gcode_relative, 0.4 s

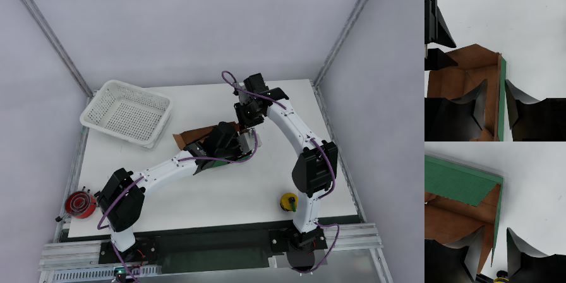R 417 -149 146, 33 25 -91, 40 -91 -11, 37. L 314 -122 154, 35 -77 -54, -94 -24 -25, 32. Camera -85 13 959, 48 -3 -88, -6 -100 0

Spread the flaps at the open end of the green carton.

T1 G91 G1 X0.6 Y0.4 Z-0.1 A0.0 B0.0 C0.0 S36.2
T2 G91 G1 X0.1 Y0.4 Z0.1 A0.0 B-0.2 C0.2 S31.9
